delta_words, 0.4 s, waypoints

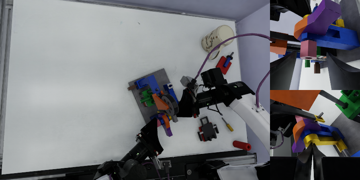R 295 578 -21, -90 35 -26, 13 77 62, 0. L 217 588 -58, 77 12 62, 14 93 -35, 55. Camera 700, 23 97 12, 97 -23 0

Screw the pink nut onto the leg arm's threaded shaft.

R right 0 L right 3 up 7 near 3 tipnear 8 cw 1 tipright 5 open 1
